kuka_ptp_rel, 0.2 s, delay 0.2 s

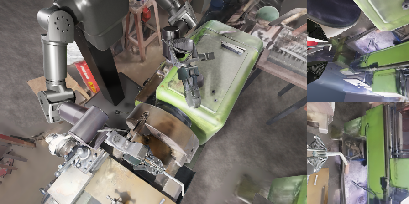R joints -28 -37 1 -102 -39 68 6, 626 -343 27, 77 17 -62, 20 -98 -2, 10. L joints -50 21 -58 -113 131 -42 59, 576 -65 129, 70 -48 -53, 52 -17 84, 39. Camera 661 -423 833, -28 33 -90, 76 65 0

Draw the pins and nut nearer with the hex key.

R: PTP_REL {A1 -1.88, A2 3.08, A3 -1.88, A4 6.23, A5 0.32, A6 0.23, A7 -2.64}
R: GRIP(0.0)
L: PTP_REL {A1 -0.06, A2 0.03, A3 -0.05, A4 -0.06, A5 0.00, A6 -0.03, A7 0.02}
L: GRIP(40.0)
